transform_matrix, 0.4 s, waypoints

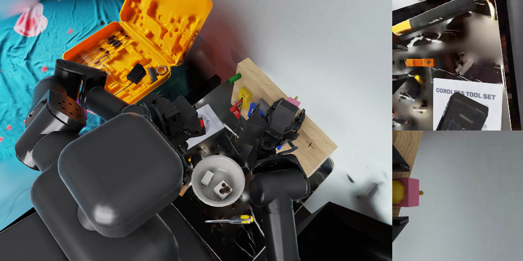R 564 -19 260, 93 24 -26, 25 -97 0, 57. L 275 159 79, -2 -17 -99, 99 -12 0, 28. Camera 33 -205 1086, 30 34 -89, 75 -66 0
right matrix: 0.251 0.253 0.934 0.564 0.068 -0.967 0.244 -0.019 0.966 0.002 -0.260 0.260; gripper: 0.057
left matrix: 0.120 0.993 -0.018 0.275 0.978 -0.122 -0.170 0.159 -0.171 0.002 -0.985 0.079; gripper: 0.028

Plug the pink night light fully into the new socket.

right matrix: 0.262 0.256 0.931 0.564 0.061 -0.967 0.249 -0.018 0.963 -0.008 -0.268 0.260; gripper: 0.017
left matrix: 0.120 0.993 -0.019 0.274 0.978 -0.121 -0.172 0.159 -0.173 0.001 -0.985 0.078
